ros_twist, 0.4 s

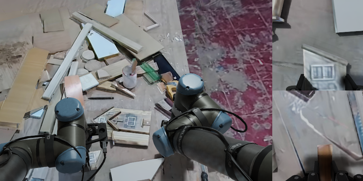R 432 -156 60, 0 0 -100, -24 -97 0, 21. L 346 174 58, -1 -5 -100, -99 -16 2, 63. Camera -113 3 990, 64 -1 -77, -1 -100 0

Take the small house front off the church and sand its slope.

right_twist: {linear: {x: 0.002, y: 0.001, z: -0.028}, angular: {x: 0.00, y: 0.00, z: 0.00}}
right_gripper: {position: 0.000}
left_twist: {linear: {x: 0.000, y: 0.000, z: -0.028}, angular: {x: 0.00, y: 0.00, z: 0.00}}
left_gripper: {position: 0.024}
